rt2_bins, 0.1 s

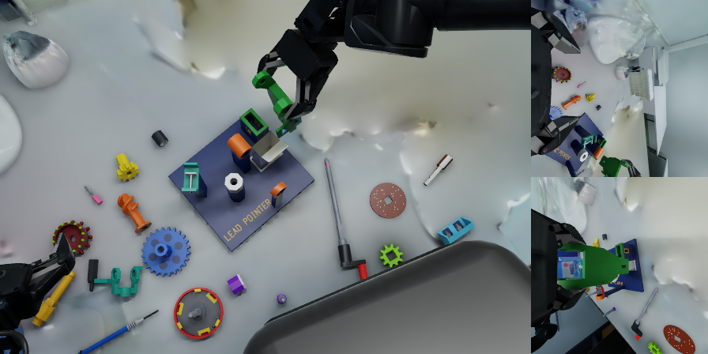R 450 -88 218, -24 61 -76, -96 -24 11, 78. L 355 332 284, 79 -21 -58, -27 -96 -1, 107. Camera 164 42 907, 23 -9 -97, -36 -93 0

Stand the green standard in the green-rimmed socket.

0 130 133 130 131 125 131 129 128 128 128 128 128 128 0
